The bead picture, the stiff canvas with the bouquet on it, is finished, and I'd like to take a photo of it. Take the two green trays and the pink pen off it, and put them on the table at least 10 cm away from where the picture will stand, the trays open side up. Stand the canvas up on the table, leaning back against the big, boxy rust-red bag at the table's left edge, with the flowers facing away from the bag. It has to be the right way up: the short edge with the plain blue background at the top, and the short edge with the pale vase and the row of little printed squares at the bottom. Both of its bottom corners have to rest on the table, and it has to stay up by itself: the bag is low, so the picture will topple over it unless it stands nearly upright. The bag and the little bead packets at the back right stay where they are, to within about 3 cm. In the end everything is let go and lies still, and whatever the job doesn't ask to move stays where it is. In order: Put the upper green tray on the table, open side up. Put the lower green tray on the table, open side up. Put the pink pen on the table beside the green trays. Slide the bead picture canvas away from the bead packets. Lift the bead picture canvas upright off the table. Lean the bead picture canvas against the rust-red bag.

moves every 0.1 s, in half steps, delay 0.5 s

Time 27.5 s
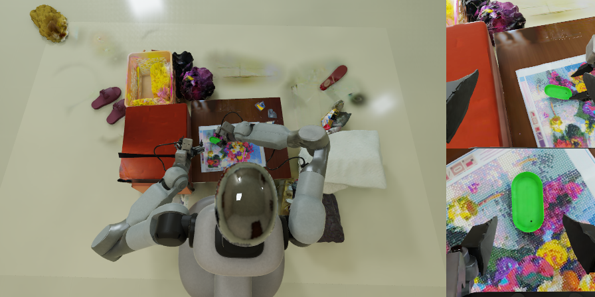C572 R489842372459590517539501592061e591725330 L460789360511558581598506483093e389755233

Re495490504
R502498506
R502498506
R501498504
R501498504
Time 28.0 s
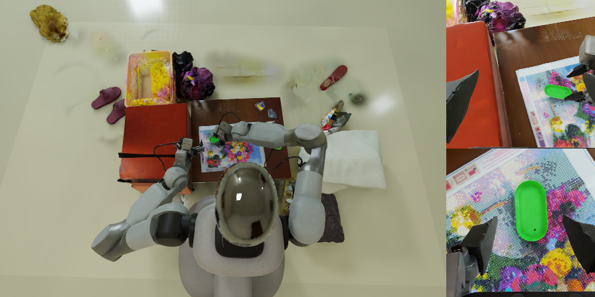C572 R487842372460590517540500592061e588724332 L460789360511558581598506483093e389755233

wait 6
R497518503500498500500
R492534507
R494540502500496500500
R497526500
R498520501
R496520501
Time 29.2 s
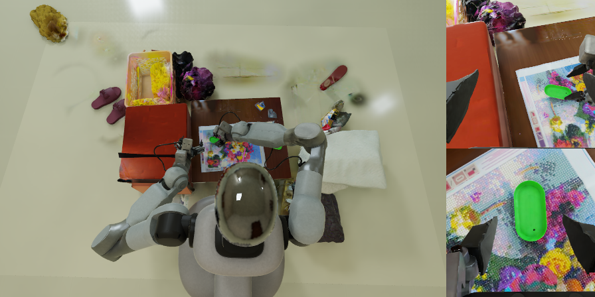C572 R487842373460590518540499592061e587724332 L460789360511558581598506483093e389755233

R497522497499498498500
R499520498
R497516500500498500500
R499516498
R502518496
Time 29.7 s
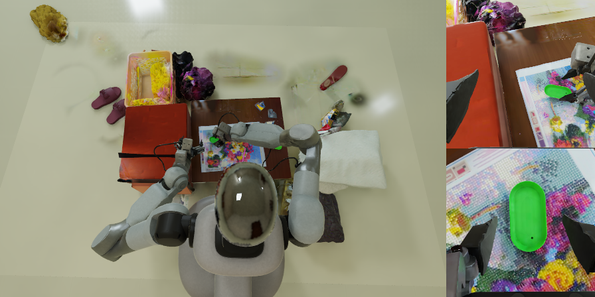C572 R485849374459590518538499592061e583727332 L460789360511558581598506483093e389755233

R500514494
R500508494498498501469
R499504496500498500469
R502504499500500500477
R500504497499500498492
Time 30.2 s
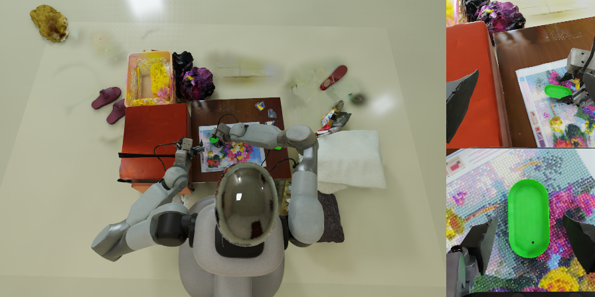C572 R485852375459590517537499593061e581729332 L460789360511558581598506483093e389755233

R500504494499500498493
R500502497500500500493
R500502497
R500504494
R500504494
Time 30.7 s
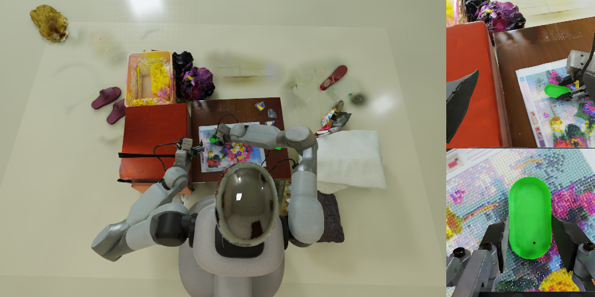C572 R485853375459590517537499593039e581730332 L460789360511558581598506483093e389755233

R500504494
R500504494
R500502494
R500502494
R500502494
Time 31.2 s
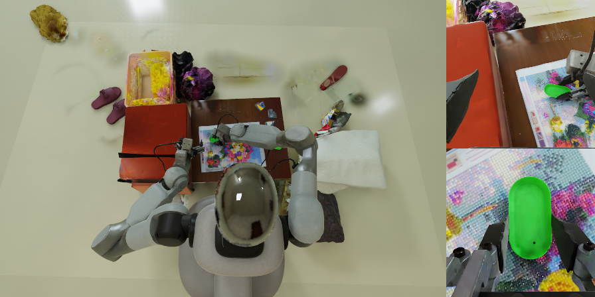C572 R485853375459590517537499593039e582728332 L460789360511558581598506483093e389755233

R500502494
R500502494
R502504496
R502502496
R500502497
R500502497
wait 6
R502474499
R502444499
R515430503
R530434504501498502490
R552464493
R563480491501496502490
R568490487
R567490490503498500490
R566490488503496500490
R569494485
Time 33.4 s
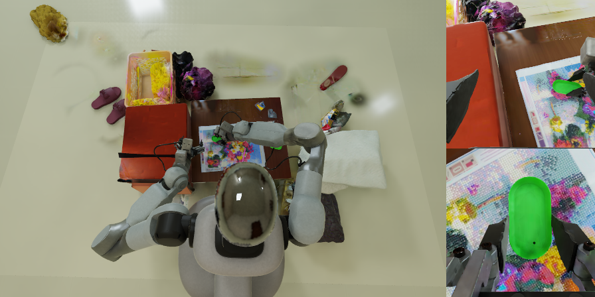C572 R491842372459590516536500593039e590722331 L460789360511558581598506483093e389755233

R546494495
R544492493501498502490
R555490490
R576494490500498500490
R546494495
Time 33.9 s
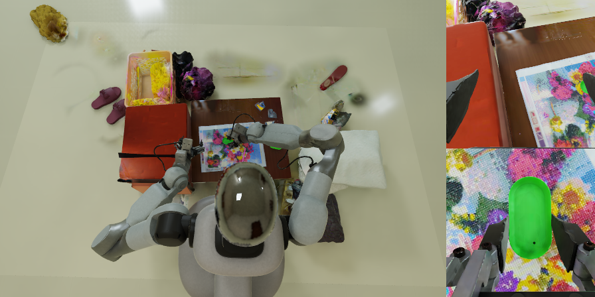C572 R509842368459590515533500594039e603717327 L460789360511558581598506483093e389755233

R544492499503498500490
R554490493
R575494489501498502490e553490460
R546494495e535498473
R544494496
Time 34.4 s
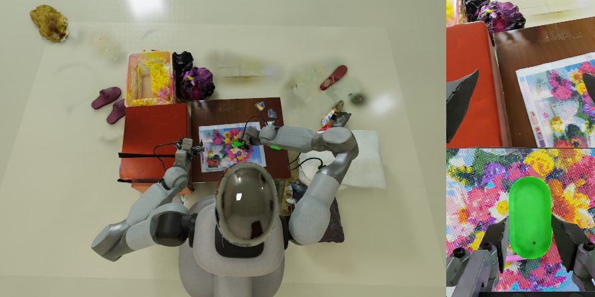C572 R523842364459590513532501595039e613713321 L460789360511558581598506483093e389755233

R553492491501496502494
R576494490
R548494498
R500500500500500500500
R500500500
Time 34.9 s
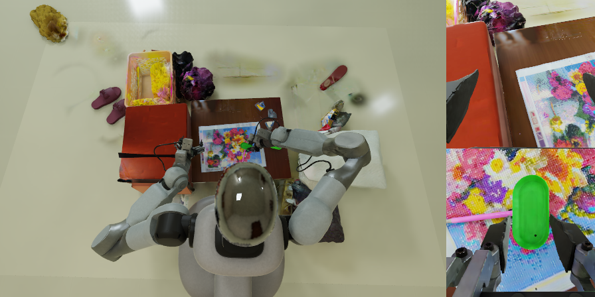C572 R535841361458590512529500596031e621711315 L460789360511558581598506483093e389755233

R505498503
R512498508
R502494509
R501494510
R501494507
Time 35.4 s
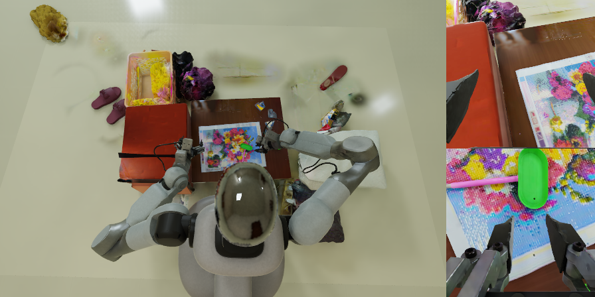C572 R544842357458590511527501596030e625710311 L460789360511558581598506483093e389755233

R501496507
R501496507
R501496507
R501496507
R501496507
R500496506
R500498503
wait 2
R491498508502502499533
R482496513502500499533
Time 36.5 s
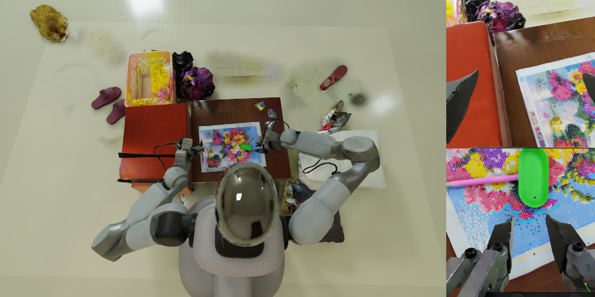C572 R546842358458590511527501596030e625710311 L460789360511558581598506483093e389755233

R474496509501498502524
R478498508501500502508
R484500509
R484500506
R485500507
R487502506
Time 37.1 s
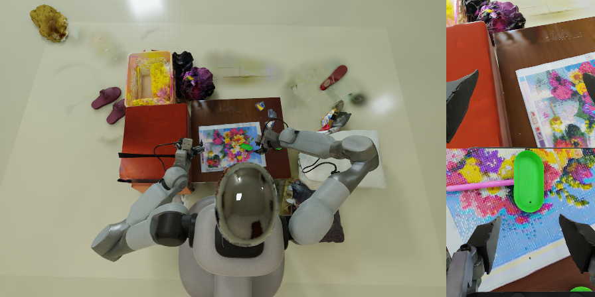C572 R543841360458590512527499596061e624710312 L460789360511558581598506483093e389755233

R490502503
R493502501
R496502498
R497502497
R497502497
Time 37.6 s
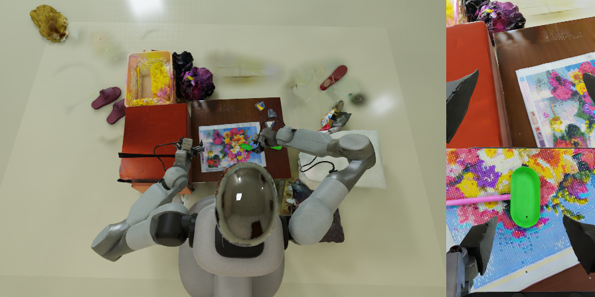C572 R540841362458590513528499596062e622710314 L460789360511558581598506483093e389755233

R497502497
R497502497
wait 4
R494512500e494508505
R486536499e482524513
R483544499e479530515
R493526498e488518508
R500506503
R501498504
R501498504
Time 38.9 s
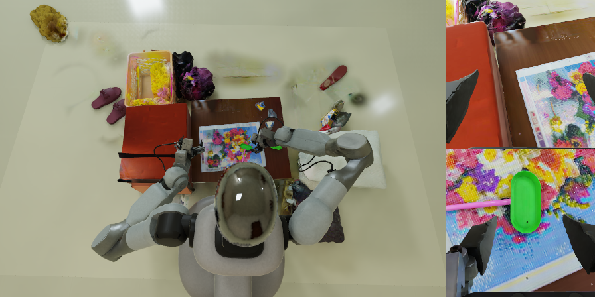C572 R538844362458590513528499596062e621712315 L460789360511558581598506483093e389755233

hold
hold
hold
hold
hold
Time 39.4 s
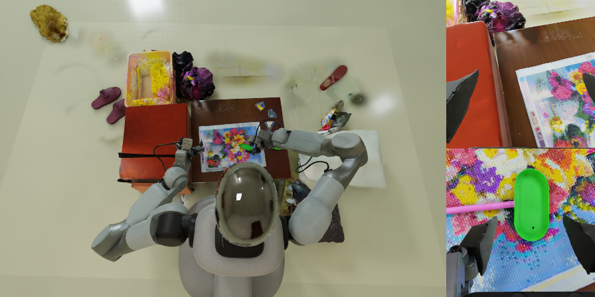C572 R537848362458590513528499596062e618715317 L460789360511558581598506483093e389755233

hold
R500508500
R500516500
R500522497
R500518497
R502516499
R502516499
R502512499
R502512499
R502512499
R500510497500500500469
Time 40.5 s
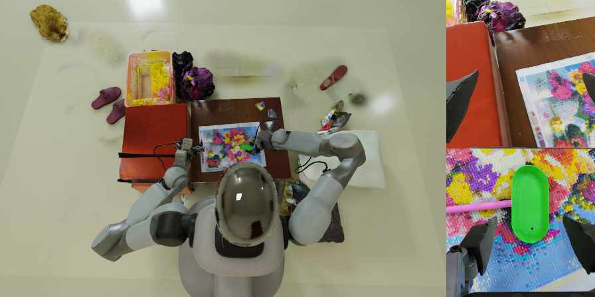C572 R537851362458590513528499596062e617717317 L460789360511558581598506483093e389755233

R500506497500500500469
R500504497500500500476
R500502497500500500492
R500502497499500498495
R500502497499500498495
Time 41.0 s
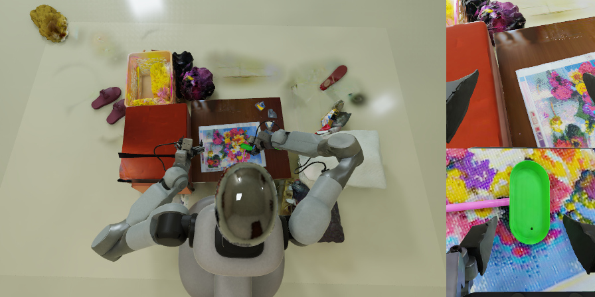C572 R537853362458590513528499596055e617718318 L460789360511558581598506483093e389755233

R500502497500500500495
R500502497500498500505
hold
R503502497
hold
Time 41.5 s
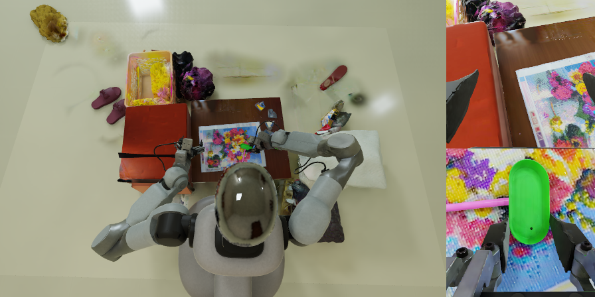C572 R537853362458590513529500596036e617719318 L460789360511558581598506483093e389755233

hold
hold
hold
hold
hold
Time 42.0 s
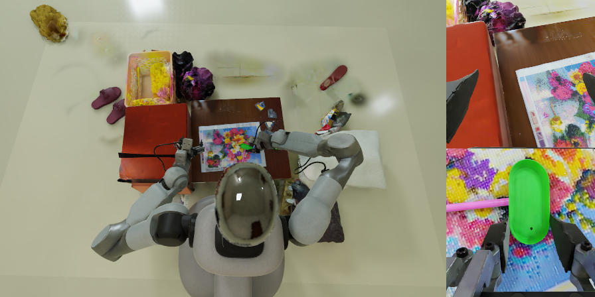C572 R537853362457590513528499596036e617717317 L460789360511558581598506483093e389755233

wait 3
R502474499
R502446499
R510436499
R522442495
R548466485
R562482483501498502500
R559492483
R558492485500498500500
R562494483
R571496484
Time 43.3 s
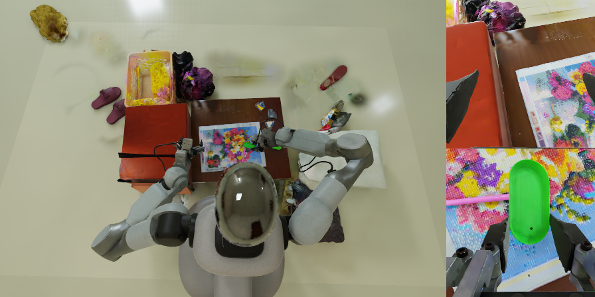C572 R543842361458590512527499596036e623711313 L460789360511558581598506483093e389755233

R543498492
R542496493501498502500
R553494491
R577498489
R547496494
